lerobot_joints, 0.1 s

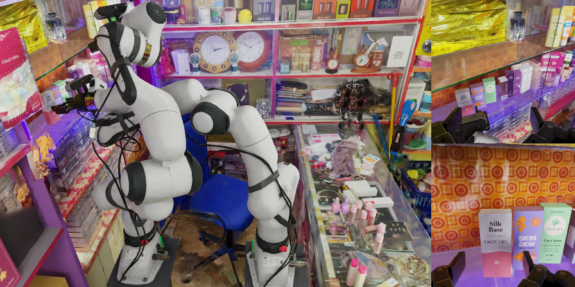R joints 63 25 11 -91 -1 194 -4, 260 590 581, 26 95 -19, 96 -26 0, 76. L joints 39 -70 -16 -125 15 116 -30, 270 367 802, 51 76 -40, 83 -56 0, 89. Camera -889 -178 1111, 85 11 -52, 10 -99 -5
{"right_j1.pos": 63.0, "right_j2.pos": 25.2, "right_j3.pos": 11.5, "right_j4.pos": -90.7, "right_j5.pos": -0.9, "right_j6.pos": 193.9, "right_j7.pos": -4.3, "right_grip.pos": 85, "left_j1.pos": 39.1, "left_j2.pos": -69.6, "left_j3.pos": -15.7, "left_j4.pos": -125.5, "left_j5.pos": 15.3, "left_j6.pos": 115.7, "left_j7.pos": -30.3, "left_grip.pos": 100}

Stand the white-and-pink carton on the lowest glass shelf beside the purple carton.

{"right_j1.pos": 61.8, "right_j2.pos": 22.1, "right_j3.pos": 12.3, "right_j4.pos": -95.8, "right_j5.pos": -0.9, "right_j6.pos": 194.8, "right_j7.pos": -3.9, "right_grip.pos": 84, "left_j1.pos": 39.1, "left_j2.pos": -69.6, "left_j3.pos": -15.7, "left_j4.pos": -125.5, "left_j5.pos": 15.3, "left_j6.pos": 115.7, "left_j7.pos": -30.3, "left_grip.pos": 100}
